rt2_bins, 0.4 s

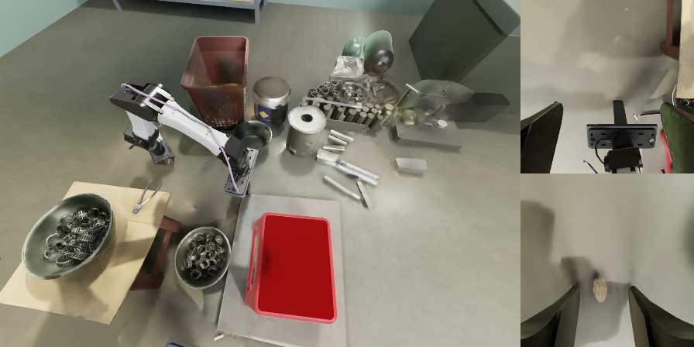R 438 -374 17, 26 -31 -91, -75 -66 1, 42. L 270 351 510, 46 -1 -89, 0 -100 1, 87. Camera -150 0 811, 11 -46 -88, -97 -24 0

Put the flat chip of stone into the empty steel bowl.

0 127 128 127 128 129 128 143 128 128 128 128 128 128 0
